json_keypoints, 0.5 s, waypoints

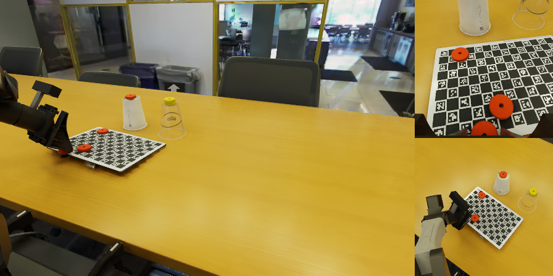R 344 251 38, 74 -18 -64, -23 -97 1, 45. Camera -82 -365 377, 83 34 -45, 38 -93 0
{"arm": {"points": [254.4, 273.5, 114.9, 351.3, 283.1, 37.5, 336.0, 219.6, 38.0]}}

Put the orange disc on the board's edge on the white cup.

{"arm": {"points": [254.4, 273.5, 114.9, 350.0, 277.9, 37.5, 337.3, 224.9, 37.9]}}
